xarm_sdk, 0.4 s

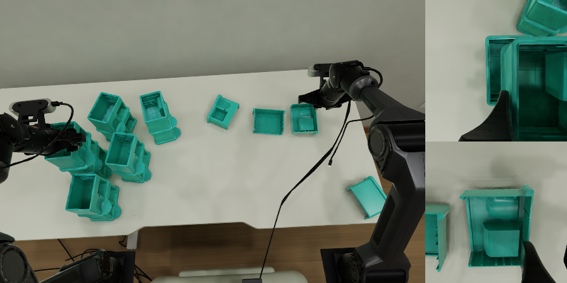R 468 -315 113, 17 -8 -98, -3 -100 7, 29. L 297 410 247, 33 4 -94, 11 -99 -1, 69. Camera 25 8 852, 40 3 -91, -1 -100 -4
right.set_servo_cartesian([467.7, -315.0, 113.0, 175.7, -10.0, -0.9])
right.set_gripper_position(246)
left.set_servo_cartesian([296.8, 410.2, 247.4, -179.6, -19.3, 6.4])
left.set_gripper_position(584)

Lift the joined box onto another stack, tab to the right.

right.set_servo_cartesian([468.0, -314.5, 112.4, 175.8, -9.6, -0.8])
right.set_gripper_position(259)
left.set_servo_cartesian([298.3, 419.6, 250.3, -179.9, -19.6, 6.7])
left.set_gripper_position(565)
